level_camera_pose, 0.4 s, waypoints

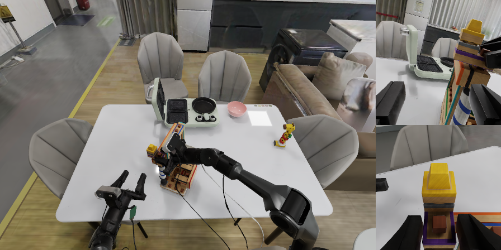R -90 605 410, -83 46 32, 36 0 93, 31. L -189 644 342, 26 -5 97, 94 -22 -26, 60. Camera 875, 2 73 69, 100 -2 0
R478651353417546532536500593031 L453661335526495597594478474060

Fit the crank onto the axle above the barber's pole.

R477656352418549530535501593018 L453661335526494596594479474059
